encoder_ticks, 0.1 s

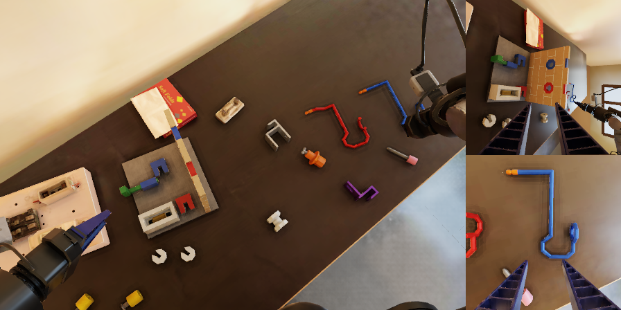R joints 38 -103 -37 -96 -91 62 -84, 351 -572 57, 35 -19 -92, -3 -98 19, 50. L joints 46 103 64 -132 128 31 37, 375 149 215, 54 -66 -52, 12 -55 82, 37. Camera 191 -20 810, 32 -14 -94, -39 -92 0
2476,877,1621,951,1009,2757,1090,50,2568,3224,2773,543,3500,2397,2470,37

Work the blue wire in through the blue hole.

2491,825,1670,1067,935,2711,1013,51,2568,3224,2773,543,3500,2397,2470,37
